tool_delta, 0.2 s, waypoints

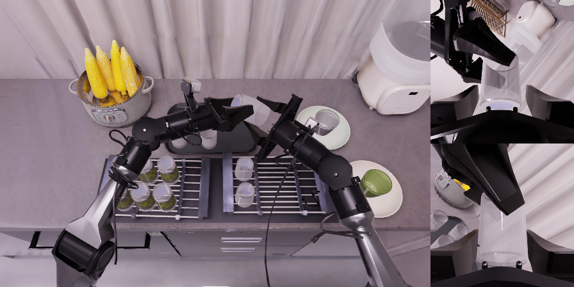R 91 507 390, -62 16 77, 43 -75 50, 58. L 54 488 392, 93 3 37, -32 56 76, 69. Camera 859, -1 86 51, 100 1 0

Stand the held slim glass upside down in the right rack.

R500500500500500500485 L500498499500500501471
